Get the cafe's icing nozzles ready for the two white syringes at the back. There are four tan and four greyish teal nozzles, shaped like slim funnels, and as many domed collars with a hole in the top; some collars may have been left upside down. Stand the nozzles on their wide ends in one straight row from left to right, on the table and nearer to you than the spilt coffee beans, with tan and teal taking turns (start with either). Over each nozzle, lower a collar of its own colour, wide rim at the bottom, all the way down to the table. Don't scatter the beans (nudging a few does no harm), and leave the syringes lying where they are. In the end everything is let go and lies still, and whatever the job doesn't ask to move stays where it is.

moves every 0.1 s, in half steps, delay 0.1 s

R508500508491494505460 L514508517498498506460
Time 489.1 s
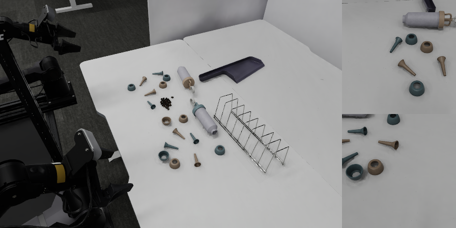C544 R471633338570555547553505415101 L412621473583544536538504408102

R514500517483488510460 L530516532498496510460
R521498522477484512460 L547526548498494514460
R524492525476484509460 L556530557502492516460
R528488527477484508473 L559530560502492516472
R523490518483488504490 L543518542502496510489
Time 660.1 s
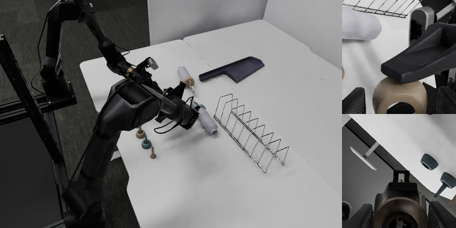C544 R493658437466538586444565449037 L493656435579526444478427435048

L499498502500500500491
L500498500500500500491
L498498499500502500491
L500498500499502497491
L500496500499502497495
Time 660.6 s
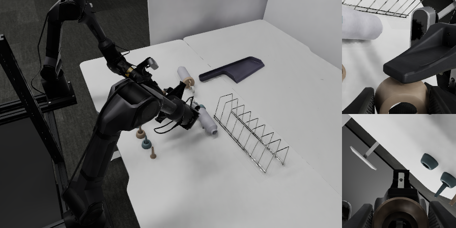C544 R493658437466538586444565449037 L493656435579527444478428435037

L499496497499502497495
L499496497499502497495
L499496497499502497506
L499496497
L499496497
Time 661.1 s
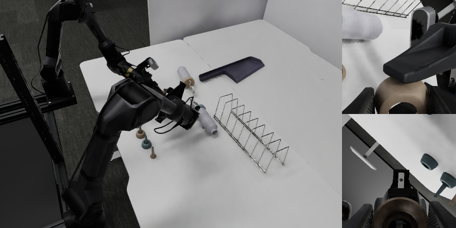C544 R493658437466538586444565448037 L493657435579526444478427435037

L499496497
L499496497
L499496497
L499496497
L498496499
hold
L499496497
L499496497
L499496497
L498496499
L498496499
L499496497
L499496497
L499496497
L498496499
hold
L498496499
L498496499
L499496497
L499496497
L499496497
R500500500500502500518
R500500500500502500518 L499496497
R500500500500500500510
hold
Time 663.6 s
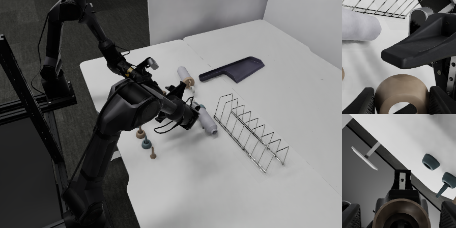C544 R493658437466538586443565449054 L493656435579526444477428435037

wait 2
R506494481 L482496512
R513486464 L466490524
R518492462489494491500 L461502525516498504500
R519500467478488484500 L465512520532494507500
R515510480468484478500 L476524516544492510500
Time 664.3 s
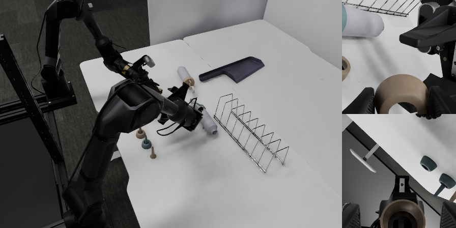C544 R496657433466541585445564447054 L489656438579528445478430433037

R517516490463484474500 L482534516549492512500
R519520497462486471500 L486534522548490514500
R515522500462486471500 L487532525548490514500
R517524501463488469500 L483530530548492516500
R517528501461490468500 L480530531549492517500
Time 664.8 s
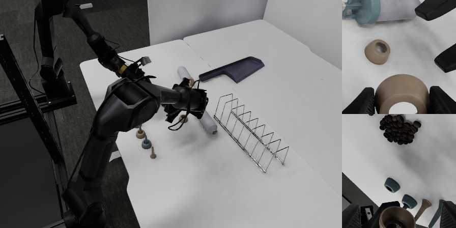C544 R499659431466565568463557427054 L486661441578549460484454412037

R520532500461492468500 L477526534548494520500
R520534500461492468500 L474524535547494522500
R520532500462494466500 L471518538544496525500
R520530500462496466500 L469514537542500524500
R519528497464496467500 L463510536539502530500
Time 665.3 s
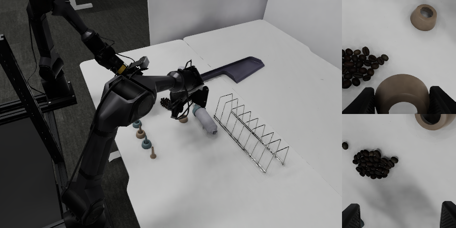C544 R502663432477584549478544413054 L481666447571567480489482402037

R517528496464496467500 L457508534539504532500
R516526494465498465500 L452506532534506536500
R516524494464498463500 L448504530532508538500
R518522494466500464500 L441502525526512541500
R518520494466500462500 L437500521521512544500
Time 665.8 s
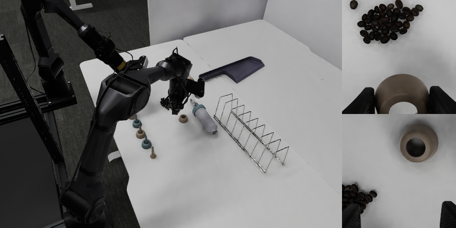C544 R506667432500597524490524404054 L472668455552586499485507401037

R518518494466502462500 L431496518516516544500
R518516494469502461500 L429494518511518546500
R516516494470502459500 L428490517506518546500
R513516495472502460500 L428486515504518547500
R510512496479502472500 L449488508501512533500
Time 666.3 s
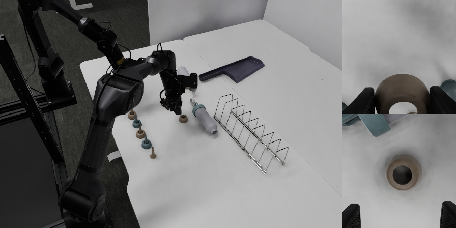C544 R508670432526597503493505400054 L460667459524597504469511406037

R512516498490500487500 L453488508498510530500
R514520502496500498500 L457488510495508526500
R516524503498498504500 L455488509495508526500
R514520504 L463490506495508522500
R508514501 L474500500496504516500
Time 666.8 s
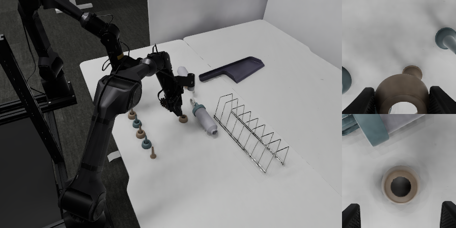C544 R509673432533595498493500400054 L453666461507600502460505409037

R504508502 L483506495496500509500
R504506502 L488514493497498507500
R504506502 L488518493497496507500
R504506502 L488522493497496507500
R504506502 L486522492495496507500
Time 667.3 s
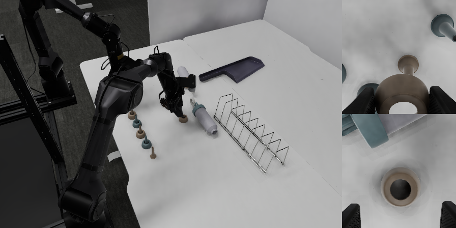C544 R510674432531595498493500400054 L451666462502600501457502410037

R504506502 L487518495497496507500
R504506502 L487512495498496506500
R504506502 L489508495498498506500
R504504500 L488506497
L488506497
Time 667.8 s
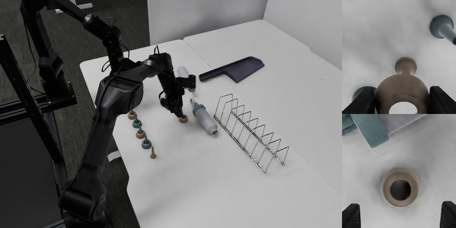C544 R510675432531595497493499400054 L451668461501600501458501409037

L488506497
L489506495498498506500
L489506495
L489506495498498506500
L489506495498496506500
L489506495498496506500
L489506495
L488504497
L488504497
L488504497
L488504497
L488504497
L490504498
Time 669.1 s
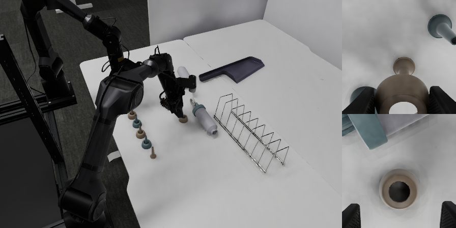C544 R510675432531595497493499400054 L450669461501600500458500409037

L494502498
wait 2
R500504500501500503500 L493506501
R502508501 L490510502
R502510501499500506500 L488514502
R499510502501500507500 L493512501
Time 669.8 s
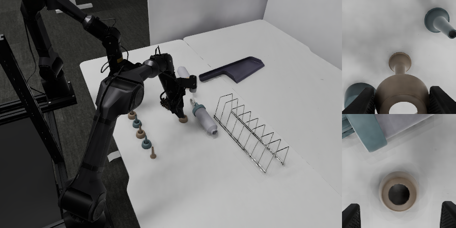C544 R511675432531595497494499400054 L448670461499600500458499409037

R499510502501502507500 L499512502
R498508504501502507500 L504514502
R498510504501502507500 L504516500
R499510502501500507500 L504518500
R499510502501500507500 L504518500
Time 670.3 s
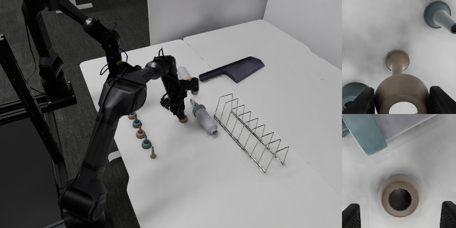C544 R511677432528596497494499400054 L447672461498600500458499409037

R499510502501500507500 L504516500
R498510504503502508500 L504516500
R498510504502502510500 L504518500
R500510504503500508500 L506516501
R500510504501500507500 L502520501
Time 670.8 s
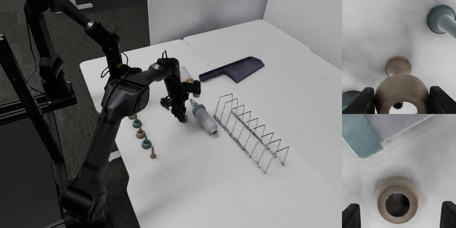C544 R512680431523597497494499400054 L448675461499600500459499409037

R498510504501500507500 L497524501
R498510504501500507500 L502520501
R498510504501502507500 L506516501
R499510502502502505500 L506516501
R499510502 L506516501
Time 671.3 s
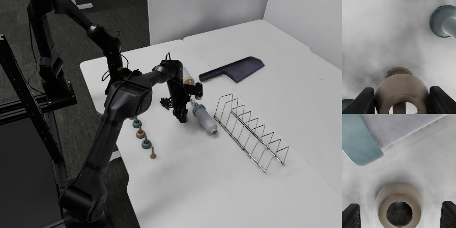C544 R513682431520598498494499400054 L447679461498600500459499409037

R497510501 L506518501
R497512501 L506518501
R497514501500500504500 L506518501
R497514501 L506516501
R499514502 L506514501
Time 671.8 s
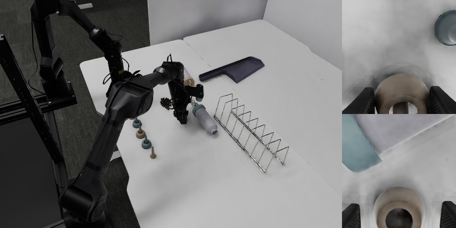C544 R513684431519598498494499400054 L448683461498600500459499409037

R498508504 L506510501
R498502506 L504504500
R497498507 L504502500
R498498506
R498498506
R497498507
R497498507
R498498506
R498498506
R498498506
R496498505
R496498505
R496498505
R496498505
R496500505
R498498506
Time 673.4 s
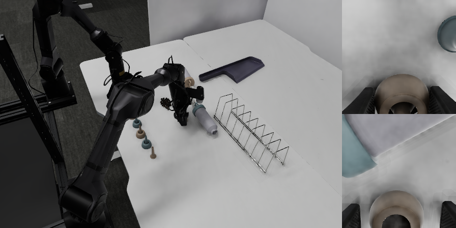C544 R513685431518598497494498400054 L448684461498600499459499409037

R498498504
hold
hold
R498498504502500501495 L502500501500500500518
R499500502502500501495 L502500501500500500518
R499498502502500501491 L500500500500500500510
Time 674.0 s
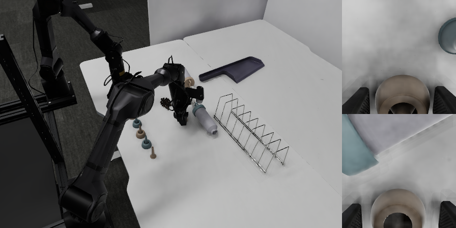C544 R513685431518598498494499400051 L449685461499600499459499409049

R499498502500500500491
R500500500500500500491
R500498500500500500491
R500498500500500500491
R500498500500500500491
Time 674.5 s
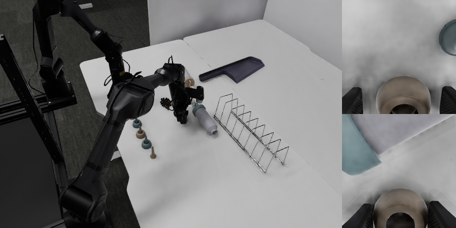C544 R513685432518598498494500400037 L449685461499600499459499409054

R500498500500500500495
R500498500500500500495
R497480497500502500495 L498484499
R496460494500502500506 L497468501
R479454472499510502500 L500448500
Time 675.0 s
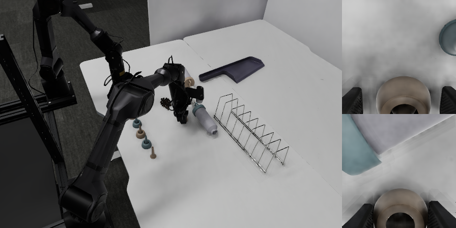C544 R513685432518598498494500400037 L449685461499600499459499409054

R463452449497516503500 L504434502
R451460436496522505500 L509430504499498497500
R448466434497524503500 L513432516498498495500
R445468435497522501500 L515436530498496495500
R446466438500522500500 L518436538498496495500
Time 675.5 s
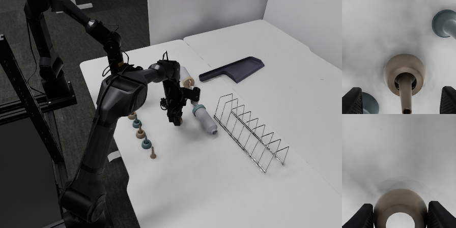C544 R506677420515599493482496402037 L449673462499600499460499408054

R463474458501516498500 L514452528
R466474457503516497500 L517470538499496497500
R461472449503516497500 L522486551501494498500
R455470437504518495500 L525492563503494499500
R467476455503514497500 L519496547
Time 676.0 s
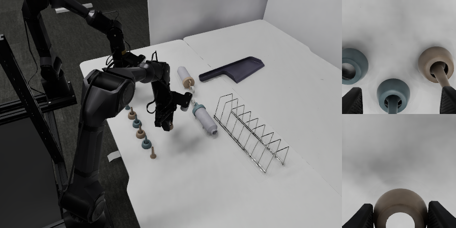C544 R497672409514599491470496405037 L452667471502600498464499407054

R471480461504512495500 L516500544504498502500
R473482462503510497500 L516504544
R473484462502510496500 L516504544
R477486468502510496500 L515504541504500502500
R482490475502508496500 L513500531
